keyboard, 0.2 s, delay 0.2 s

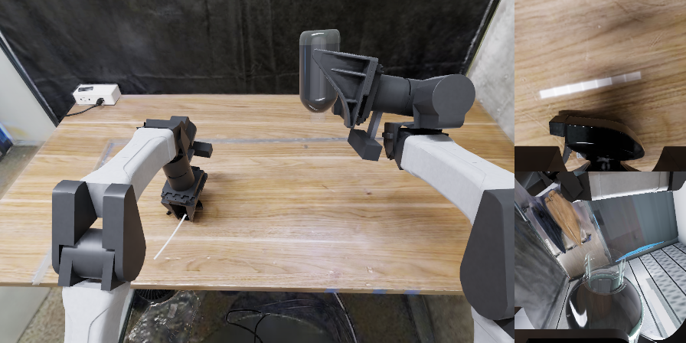R 88 212 443, -99 -14 5, 0 -38 -92, 56. L -188 614 430, 1 99 12, 98 2 -21, 28. Camera 635, -1 73 69, 100 1 0

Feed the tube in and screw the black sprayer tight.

R> a1 f31 w10 k13 q1 x41 L> d4 r27 s4 i5 l1 x28
